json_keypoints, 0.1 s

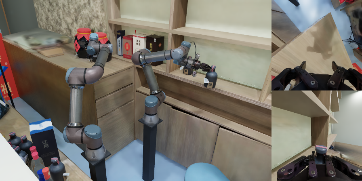R -363 -623 515, -82 -53 -22, -55 84 0, 30. L 640 -179 453, 43 -24 -87, 53 85 2, 88. Camera -1034 904 1119, 63 -62 -46, -70 -71 0
{"right": {"points": [-265.2, -558.6, 541.2, -349.7, -643.5, 515.1, -376.9, -601.7, 514.9]}, "left": {"points": [589.0, -150.1, 557.9, 668.4, -133.4, 454.4, 611.8, -224.8, 452.1]}}

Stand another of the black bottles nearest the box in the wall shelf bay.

{"right": {"points": [-206.6, -625.1, 540.4, -272.6, -722.5, 514.9, -288.5, -709.6, 515.0]}, "left": {"points": [589.1, -150.1, 557.9, 668.4, -133.4, 454.4, 611.8, -224.8, 452.2]}}
